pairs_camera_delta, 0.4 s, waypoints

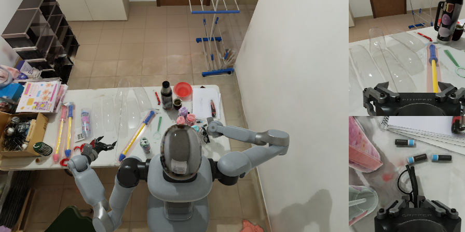R 249 148 1477, -4 24 97, 98 -16 8, 17. L -444 156 1303, 30 -39 87, 93 31 -18, 102. Camera 1410, -1 -48 -88

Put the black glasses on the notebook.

R: position x=-1 y=-10 z=-19 rotation rx=+0.4 ry=-0.1 rz=-0.1 grip=-17
